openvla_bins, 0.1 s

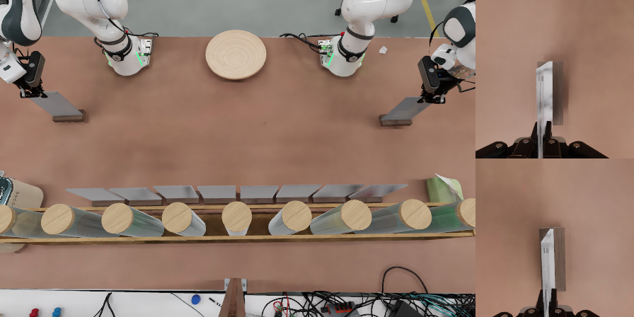R -750 -247 993, -2 34 94, 5 94 -34, 7. L 695 -223 975, 0 34 94, -2 -94 34, 7. Camera 1046, 0 -35 -94

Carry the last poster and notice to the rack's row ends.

128 128 129 128 128 128 1 128 128 128 128 128 128 1
